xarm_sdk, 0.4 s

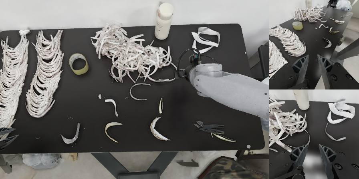R 526 -220 79, 49 1 -87, 3 -100 1, 29. L 296 447 138, 41 -58 -71, -82 -58 0, 25. Camera 165 22 925, 33 -2 -94, -6 -100 0
right.set_servo_cartesian([525.5, -220.1, 78.6, 179.4, -29.5, 1.9])
right.set_gripper_position(314)
left.set_servo_cartesian([296.1, 447.5, 137.8, 179.9, -44.9, -54.7])
left.set_gripper_position(272)

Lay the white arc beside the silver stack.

right.set_servo_cartesian([540.4, -248.7, 74.2, 179.8, -29.6, -2.3])
right.set_gripper_position(322)
left.set_servo_cartesian([296.1, 447.5, 137.8, 179.9, -44.8, -54.8])
left.set_gripper_position(270)
